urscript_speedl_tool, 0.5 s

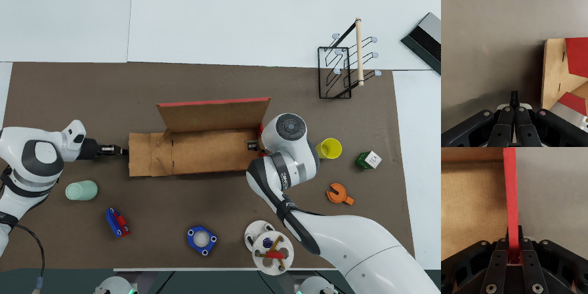R 179 843 118, 0 100 0, 100 0 3, 10. L -345 843 102, 59 81 2, 81 -59 2, 1. Camera 882, 2 99 15, 100 -2 0

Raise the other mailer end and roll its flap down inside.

speedl(in_tool([0.000, 0.000, 0.000, 0.00, 0.00, 0.00]), a=5) # right
rq_move(254) # right
speedl(in_tool([-0.020, 0.069, 0.022, 0.00, 0.05, -0.07]), a=5) # left
rq_move(255) # left
